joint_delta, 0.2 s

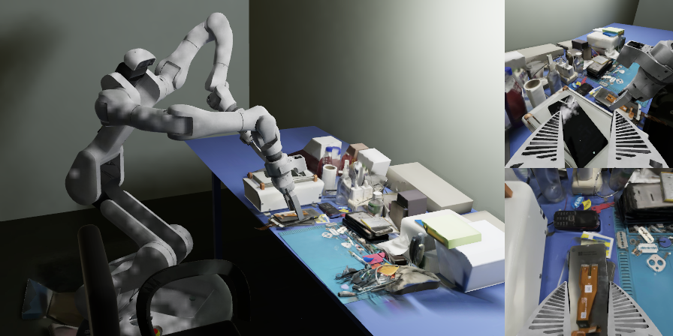R joints 39 -22 -93 -71 109 -64 -21, 620 15 37, 27 24 -93, 65 -76 0, 68. L joints -107 38 174 -158 -132 -30 42, 495 148 187, 75 -13 -65, -17 -99 0, 85. Camera 1066 -1665 841, -32 88 -34, 94 34 0

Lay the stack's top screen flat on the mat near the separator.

R500500500500500500500495 L500500500500500500500501
